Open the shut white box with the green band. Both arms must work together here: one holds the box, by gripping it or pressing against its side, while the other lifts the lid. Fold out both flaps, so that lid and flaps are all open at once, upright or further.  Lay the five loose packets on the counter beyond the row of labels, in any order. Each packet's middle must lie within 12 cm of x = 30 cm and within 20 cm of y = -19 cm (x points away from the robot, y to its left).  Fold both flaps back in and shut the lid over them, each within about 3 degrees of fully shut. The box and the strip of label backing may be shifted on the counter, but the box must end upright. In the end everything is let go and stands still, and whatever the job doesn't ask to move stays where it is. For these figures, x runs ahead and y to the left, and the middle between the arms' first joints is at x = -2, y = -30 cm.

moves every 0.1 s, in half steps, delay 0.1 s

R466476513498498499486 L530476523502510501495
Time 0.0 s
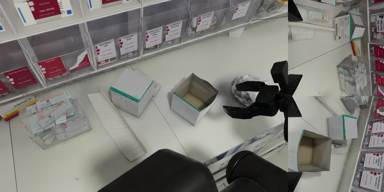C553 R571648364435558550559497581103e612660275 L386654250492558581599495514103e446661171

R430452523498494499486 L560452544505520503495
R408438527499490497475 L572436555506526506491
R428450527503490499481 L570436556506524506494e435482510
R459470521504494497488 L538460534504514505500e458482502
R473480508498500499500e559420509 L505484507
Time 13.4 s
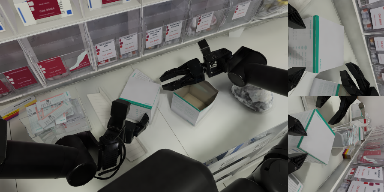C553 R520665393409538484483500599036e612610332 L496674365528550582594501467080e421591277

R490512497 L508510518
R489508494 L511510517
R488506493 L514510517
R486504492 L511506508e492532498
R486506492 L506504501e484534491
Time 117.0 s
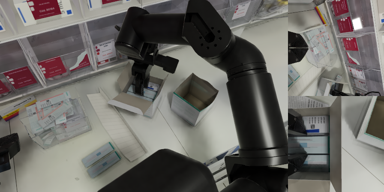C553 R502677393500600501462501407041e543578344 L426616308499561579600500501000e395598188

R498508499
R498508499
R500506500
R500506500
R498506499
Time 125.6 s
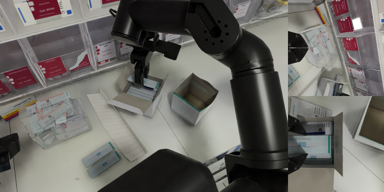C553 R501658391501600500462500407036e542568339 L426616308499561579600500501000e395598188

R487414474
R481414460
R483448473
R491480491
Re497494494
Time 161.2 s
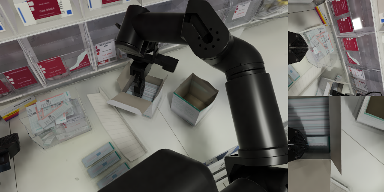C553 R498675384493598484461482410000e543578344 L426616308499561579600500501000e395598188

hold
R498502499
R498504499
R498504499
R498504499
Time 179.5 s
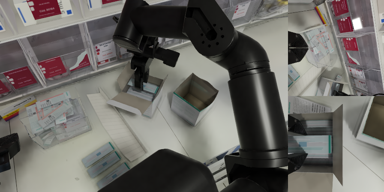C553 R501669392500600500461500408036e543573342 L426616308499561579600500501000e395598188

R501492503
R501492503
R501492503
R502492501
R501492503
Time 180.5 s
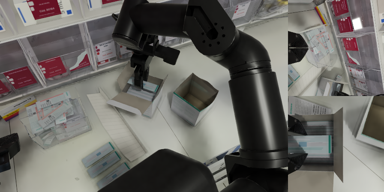C553 R501666392500600501461500408036e543572341 L426616308499561579600500501000e395598188

hold
hold
hold
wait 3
R496470498
R497440496
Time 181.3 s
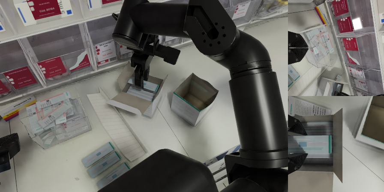C553 R501664392500600500461500408036e543570340 L426616308499561579600500501000e395598188

R492416493
R492410486
R484422459502494501490
R480438437502488501490
R474444422500484500490
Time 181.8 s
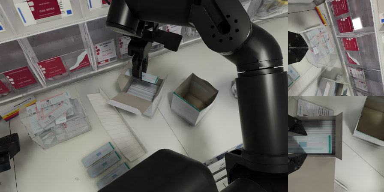C553 R498646383500600500464500407036e543560334 L426616308499561579600500501000e395598188

R474444422502484501490e504444452
R474444422502484501490e499444447
R479442429504486497490
R477444426503486499490
R472446421502484501490
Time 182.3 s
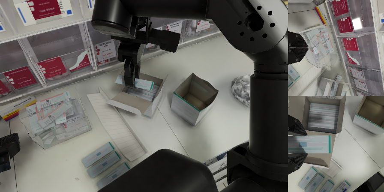C553 R492633363500600499477499403036e544548323 L426616308499561579600500501000e395598188

R476446423502484501490
R475446420502486501490e494460440
R485468453502492501490e493474455
R496486491
R503500504
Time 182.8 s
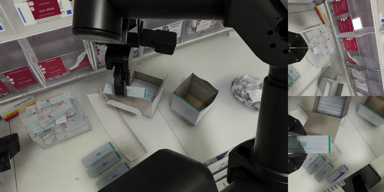C553 R488623349499600500486500401036e544541313 L426616308499561579600500501000e395598188

hold
hold
R497504501e497502501
R491510500500496500490e495504504
R483522498499494502490e492508510
R474534493499492502490e491512516
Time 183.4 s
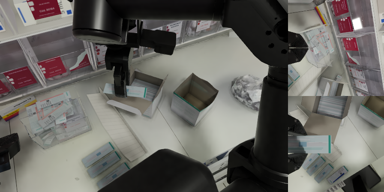C553 R486625349499600501487500401036e543542314 L426616308499561579600500501000e395598188

R467542489500488504490e489516519
R458550481499486506490e489518524
R452558479498488508490e487524527
R445564472497488510490e484528530
R440566465498488512490e485532533
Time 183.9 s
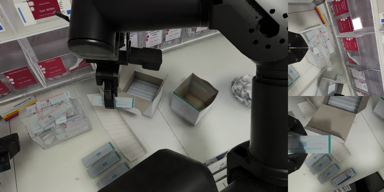C553 R475637346492600501498501400036e541547320 L426616308499561579600500501000e395598188

R434566457497488514490e484536534
R431566451496490516490e483540536
R429564446496496516490e483544536
R430558441493500517490e483546536
R430554437492502519490e483550536
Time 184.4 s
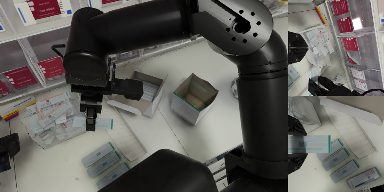C553 R457653334477597499503500400036e537557328 L426616308499561579600500501000e395598188

R436548438493508517490e485552535
R441542436491512516490e485554535
R448536440492516514490e489556533
R460532444492520510490e490558531
R470528447490522506490e491560529
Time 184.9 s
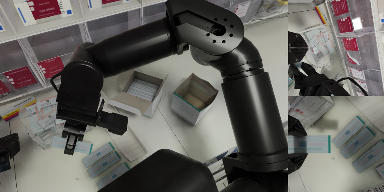C553 R442662321464593500490496401036e534569336 L426616308499561579600500501000e395598188

R479526455489526503490e492560527
R492524461491528500490e496560525
R504524463491528495490e495560522
R514522466490526490490e497558519
R525522470490526485490e496558516
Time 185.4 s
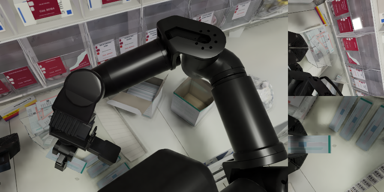C553 R441668313467595503465491407036e532583342 L426616308499561579600500501000e395598188

R532518474491526484490e500556513
R538518475492524482490e500552512
R539516478493520480490e500548509
R544514478493518480490e501544507
R543510480494514481490e503540506
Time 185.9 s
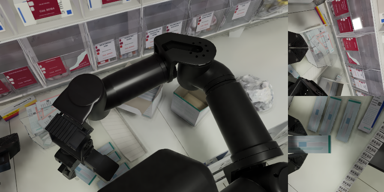C553 R451672308485599503444494417036e532595345 L426616308499561579600500501000e395598188

R541508484494512481490e503536504
R535504485493510483490e503530504
R529502489495508488490e505524503
R521502491498506492490e504518502
R515502494498502495490e502510501
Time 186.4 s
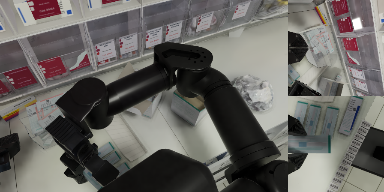C553 R460673305499600501437500422036e532602345 L426616308499561579600500501000e395598188

R506500497e500504500
hold
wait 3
R487528495498506499490e489524496
R461588479498520499490e467576482
R446634457498532499490e453616465
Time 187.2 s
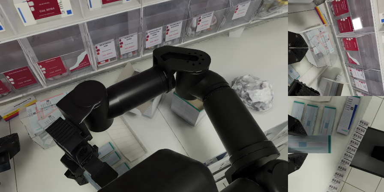C553 R457680305499600502432501427036e531608344 L426616308499561579600500501000e395598188

R462618448496524498490e463602464
R490558465495510497490e484550480
R499516490
hold
hold
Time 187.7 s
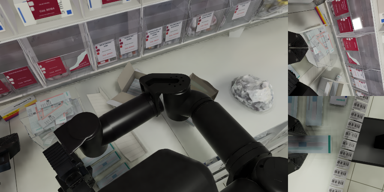C553 R452695298500600500425500434036e525622340 L426616308499561579600500501000e395598188

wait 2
R498512499
R498522499
R502518501500500500514
R503508499500500500509
R500502500501500498507
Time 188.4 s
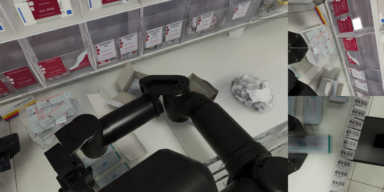C553 R452697298500600500424500435043e525623340 L426616308499561579600500501000e395598188

hold
hold
hold
R502478501
R502456501
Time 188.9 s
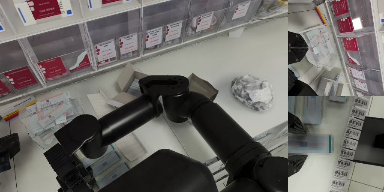C553 R452697298501600500424501435044e527621341 L426616308499561579600500501000e395598188

R529440523504496502500e527448526
R560438544509494500500e554434539
R574438561512496500500
R577440556510496499500
R578438554510496499487
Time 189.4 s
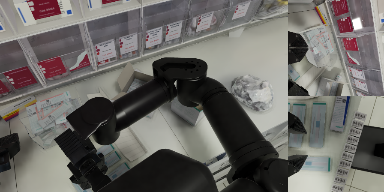C553 R467682307503600505427506432044e538609347 L426616308499561579600500501000e395598188

R576438553510494499487e575424521
R573438554509494500477e578416515
R576436562512496500483
R578440558510496499478
R577440556510494499485e583440493
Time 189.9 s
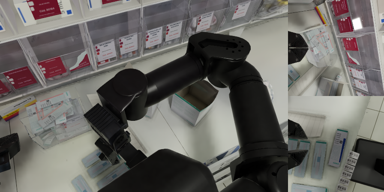C553 R487667321504599513430512429016e558595350 L426616308499561579600500501000e395598188

R573438554510496499484e585436487
R576436557512496500492
R577438556510496499500
R577440556510496499500e583462473
R541462534506498501500e547468480
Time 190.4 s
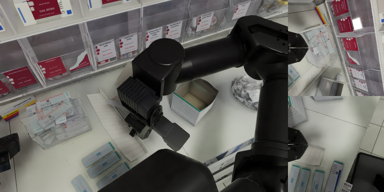C553 R507653334506598520435519427000e577586347 L426616308499561579600500501000e395598188

R513484514
hold
hold
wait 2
R500502509503498499500e500498500
R504506534511494501500e506496497
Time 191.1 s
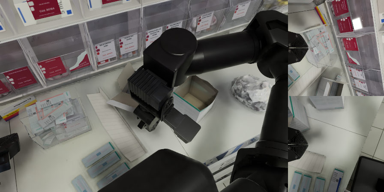C553 R509651336505597522435520427000e583583345 L426616308499561579600500501000e395598188

R513510568521490503500e517494493
R525512596528486499500e526494489
R540512611531484494500e530494487
R553510616533484490500e533494486
R565506611530486487500e534494484
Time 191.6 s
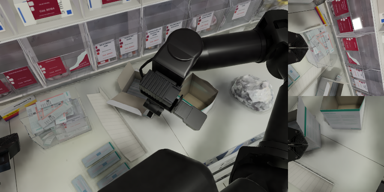C553 R516654360502588547447541426000e588582343 L426616308499561579600500501000e395598188

R568502596525488484500e530496487
R558500577519492485500e524498490
R537500545512496491500e515500494
R515498518e506500497
R504498505
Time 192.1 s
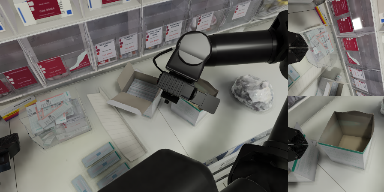C553 R528655376507580560457556429000e592581341 L426616308499561579600500501000e395598188

hold
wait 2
R491502509
R482504513
R474504513
R473504512
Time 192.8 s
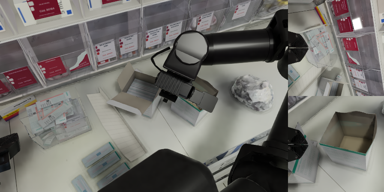C553 R525655378507580560457556430000e590581342 L426616308499561579600500501000e395598188

R473504512
R474504513
R474502513
R473504512
R472504514
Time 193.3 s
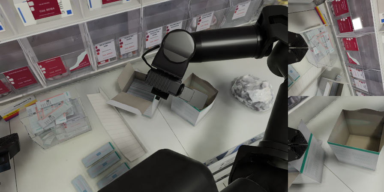C553 R519656381507580560457556430000e584580344 L426616308499561579600500501000e395598188

R474504513
R474506513
R474508511
R474510511
R474512511
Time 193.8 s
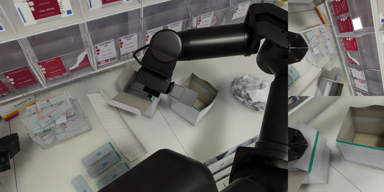C553 R513658384507580560457557430000e577580345 L426616308499561579600500501000e395598188

R475512509
R475512509
R475514509
R475514509
R456488517
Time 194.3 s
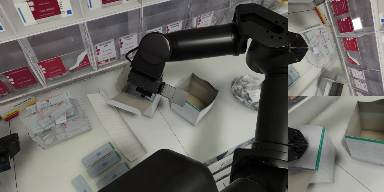C553 R508661387507580560457557430000e569580346 L426616308499561579600500501000e395598188

R436460525
R425444530
R425444532
R426444530
R427444529
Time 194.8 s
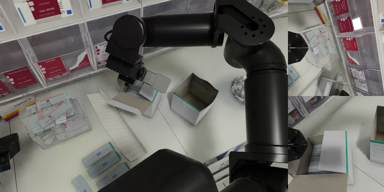C553 R492650394508580559457556429000e554576345 L426616308499561579600500501000e395598188

R445468522
R462490516
R472508510
R470508509
R473510508e467500489
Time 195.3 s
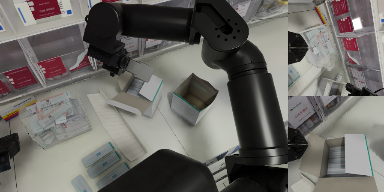C553 R482647398507580560457557430000e541575342 L426616308499561579600500501000e395598188

R476512507e469500490
R481512510
R482518508
R484524505
R485526503
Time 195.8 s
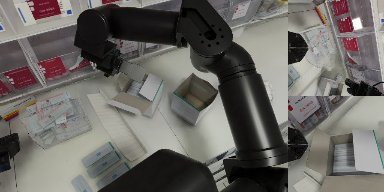C553 R477651400507580560457557430000e536577341 L426616308499561579600500501000e395598188

R490526501
R493524501
R502518496
R509514491
R519508490
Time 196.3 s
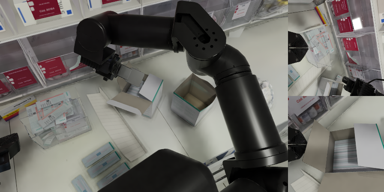C553 R477655400507580560457557430000e536579342 L426616308499561579600500501000e395598188

R525506488
R526504489
R526506489
R524508490
R524508490
